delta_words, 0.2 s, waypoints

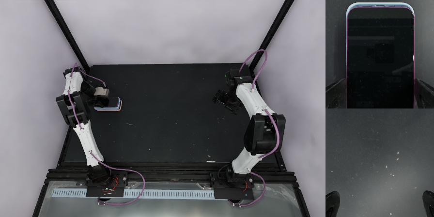R 301 815 498, 0 99 16, 81 10 -58, 93. L -383 879 590, 40 92 -1, -2 -1 -100, 71. Camera 940, -3 86 52, 100 3 0

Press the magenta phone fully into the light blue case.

R right 0 tipaway 0 close 1 L right 5 away 1 tipright 2 close 41
